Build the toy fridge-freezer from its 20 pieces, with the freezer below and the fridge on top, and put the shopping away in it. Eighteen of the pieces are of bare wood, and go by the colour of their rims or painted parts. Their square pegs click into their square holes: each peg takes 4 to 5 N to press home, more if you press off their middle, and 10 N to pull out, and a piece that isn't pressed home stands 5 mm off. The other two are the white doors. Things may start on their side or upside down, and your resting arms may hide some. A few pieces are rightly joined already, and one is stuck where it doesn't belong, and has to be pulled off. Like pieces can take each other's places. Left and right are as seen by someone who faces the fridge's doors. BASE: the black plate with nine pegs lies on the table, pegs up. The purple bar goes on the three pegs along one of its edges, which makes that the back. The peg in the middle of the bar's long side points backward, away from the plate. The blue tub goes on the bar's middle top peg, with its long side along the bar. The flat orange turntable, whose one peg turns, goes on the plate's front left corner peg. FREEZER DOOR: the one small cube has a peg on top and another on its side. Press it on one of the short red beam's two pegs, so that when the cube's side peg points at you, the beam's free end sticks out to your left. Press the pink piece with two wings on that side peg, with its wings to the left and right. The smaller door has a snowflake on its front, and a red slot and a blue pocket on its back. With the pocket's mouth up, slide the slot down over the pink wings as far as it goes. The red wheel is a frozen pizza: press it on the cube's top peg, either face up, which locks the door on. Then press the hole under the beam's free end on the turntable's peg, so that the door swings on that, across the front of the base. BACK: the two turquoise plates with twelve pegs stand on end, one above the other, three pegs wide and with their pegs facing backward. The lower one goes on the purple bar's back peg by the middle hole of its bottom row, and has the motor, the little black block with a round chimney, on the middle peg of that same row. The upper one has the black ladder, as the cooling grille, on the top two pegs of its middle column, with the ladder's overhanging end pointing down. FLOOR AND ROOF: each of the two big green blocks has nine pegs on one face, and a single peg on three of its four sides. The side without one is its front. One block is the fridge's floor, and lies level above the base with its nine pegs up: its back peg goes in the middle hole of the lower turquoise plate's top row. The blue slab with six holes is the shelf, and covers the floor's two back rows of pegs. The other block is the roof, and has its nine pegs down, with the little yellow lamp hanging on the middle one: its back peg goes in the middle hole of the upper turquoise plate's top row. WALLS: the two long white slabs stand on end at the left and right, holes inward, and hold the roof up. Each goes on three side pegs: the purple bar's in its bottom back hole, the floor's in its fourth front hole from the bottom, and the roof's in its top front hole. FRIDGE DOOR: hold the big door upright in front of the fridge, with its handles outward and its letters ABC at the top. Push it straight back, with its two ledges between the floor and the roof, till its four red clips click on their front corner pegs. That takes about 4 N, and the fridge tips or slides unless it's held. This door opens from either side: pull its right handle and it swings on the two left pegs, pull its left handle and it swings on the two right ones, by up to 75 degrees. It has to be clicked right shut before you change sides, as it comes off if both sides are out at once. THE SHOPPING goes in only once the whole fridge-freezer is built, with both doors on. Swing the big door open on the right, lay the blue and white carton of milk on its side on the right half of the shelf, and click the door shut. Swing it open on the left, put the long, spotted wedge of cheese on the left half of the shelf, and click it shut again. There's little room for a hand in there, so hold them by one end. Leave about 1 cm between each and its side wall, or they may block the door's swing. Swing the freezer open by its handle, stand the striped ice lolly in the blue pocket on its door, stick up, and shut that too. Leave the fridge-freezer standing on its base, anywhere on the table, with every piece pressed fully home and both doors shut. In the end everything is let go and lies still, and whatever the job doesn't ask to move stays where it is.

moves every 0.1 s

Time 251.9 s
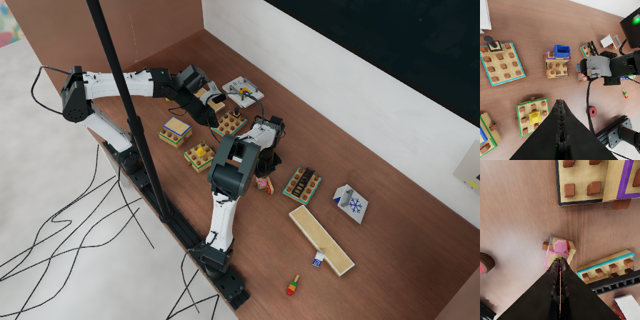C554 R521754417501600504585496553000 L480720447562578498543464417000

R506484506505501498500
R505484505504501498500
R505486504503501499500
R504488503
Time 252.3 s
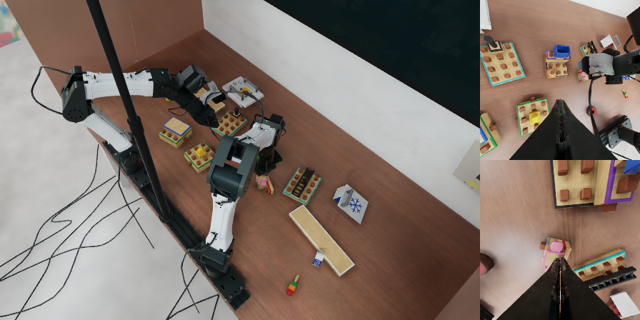C554 R521752419503600507585494553000 L480720447562578498543464417000

R504490503
R504491502
R503491502
R503491501
R503491501
R503491501
R503491501
R503491501
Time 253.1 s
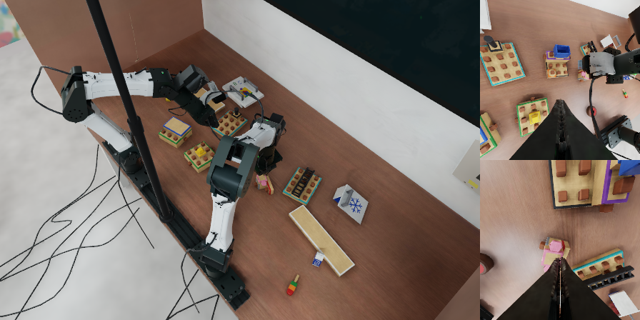C554 R522751419503600508585494553000 L480720447562578498543464417000

R503493502
R502495501
hold
hold
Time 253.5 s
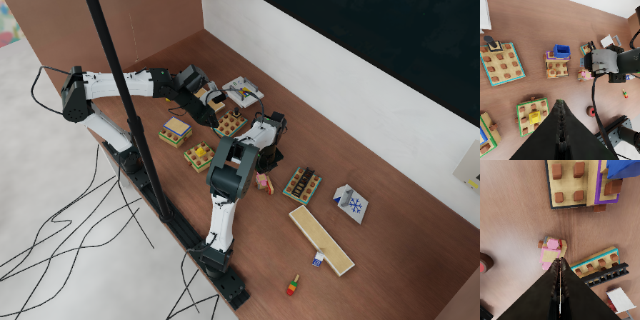C554 R523750419503600509585492552000 L480720447562578498543464417000

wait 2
R496501498499499501500
R494502497498499501500
R493503495497499502500
R492505493496499502500
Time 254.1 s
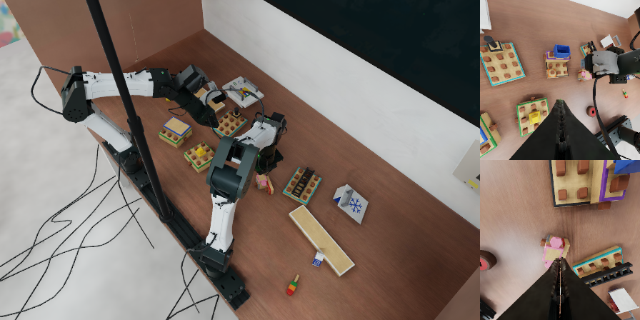C554 R522750418502600507585495552000 L480720447562578498543464417000

R491505493496499503500
R490506493496499503500
R491506495497499503500
R493509497497499502500
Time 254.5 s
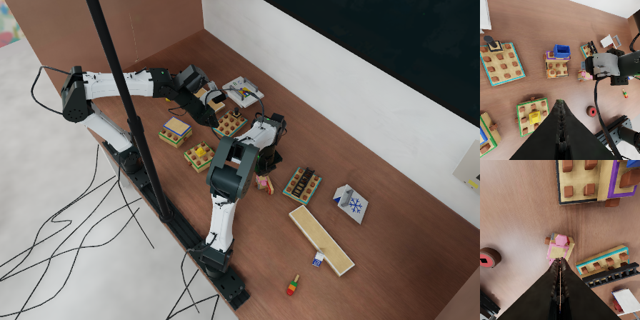C554 R521750416500600504585497552000 L480720447562578498543464417000

R494512497
R494513497
R494513497
R494513495497500502500
R494513495497500502500
R494513495497500502500
R494513495497499502500
R494513495497499501500
R493513496497499501500
R494513495497499501500
R494513495496500502500
R494513494496500502500
R494513495496500501500
R494513495497500501500
R494513494496500502500
R495513494496500502500
R494513495497500501500
R494513495497499501500
R494513494496499502500
R494513494496500502500
R494513495496500502500
R494513495496499502500
R494513495497499501500
R494513495497499501500
R494513495496499502500
R494513494496500502500
R494513495496499501500
R494513495496499501500
R494513495496500502500
R494513494496500502500
R494513495497500501500
R494513495497500501500
R494513494496500502500
R494513494496500502500
R494513494496500502500
R494513495496499502500
R494513495496499501500
R495513494496500501500
R495513494496500502500
R495513494496500502500
R495513494496500501500
R495513494496500501500
R495513494496500502500
R495513494496500502500
R495513494496500501500
R495513494496500501500
R495513494496500502500
R495513494496500502500
R495513494496500501500
R495513494496500501500
R495513494496500502500
R495513494496500502500
R495513494496500501500
R495513494496500501500
R495513494496500502500
R495513494496500502500
R495513494496500501500
R494520493496500501500
R493528491496500500500
R493528490495500501500
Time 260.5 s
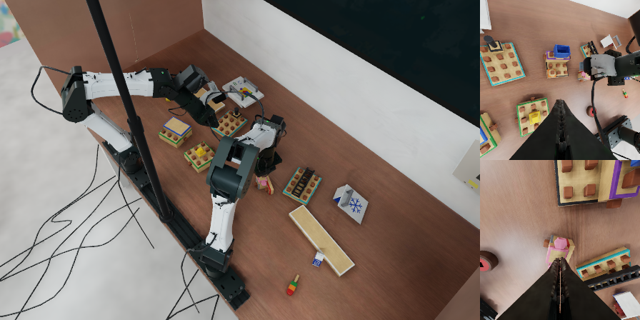C554 R520752417500600506585497552000 L480720447562578498543464417000

R493524490495500501500
R494523490494500501500
R492527486492500502500
R490531483490500503500
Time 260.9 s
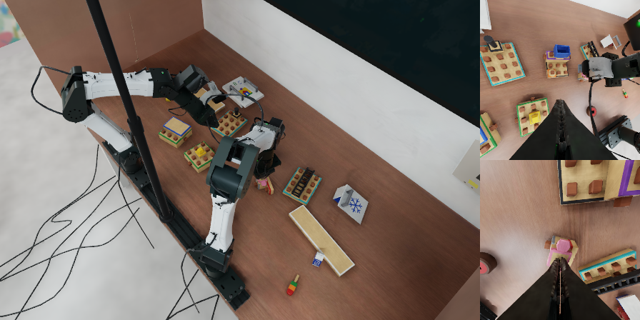C554 R520754416500600506585497552000 L480720447562578498543464417000

R489536480488500504500
R488539477487500505500
R486542474485500505500
R486541474486500505500
